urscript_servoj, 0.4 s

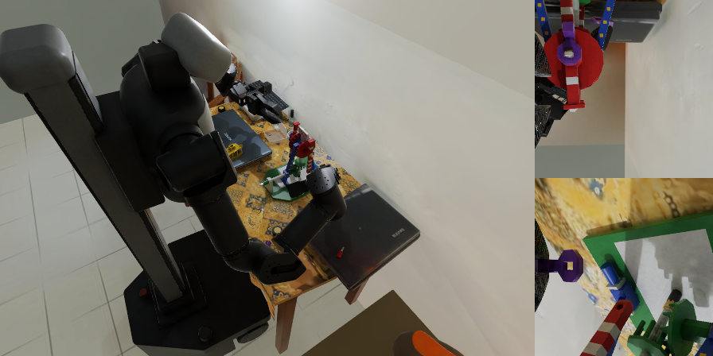R joints -16 -28 12 -103 81 -53 40, 509 -99 96, 55 52 -66, 0 79 62, 11. L joints -32 67 -50 -87 132 52 -33, 424 150 223, 30 -95 -1, -1 -1 100, 24. Camera -62 -707 959, 30 60 -74, 89 -45 0
servoj([-0.2716, -0.4882, 0.2160, -1.7918, 1.4157, -0.9168, 0.6982]) # right
rq_move(224) # right
servoj([-0.5595, 1.1620, -0.8680, -1.5102, 2.2960, 0.9111, -0.5825]) # left
rq_move(190) # left

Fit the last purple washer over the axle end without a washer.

servoj([-0.2791, -0.3771, -0.0183, -1.5351, 1.4069, -1.1728, 0.3115]) # right
rq_move(255) # right
rq_move(187) # left
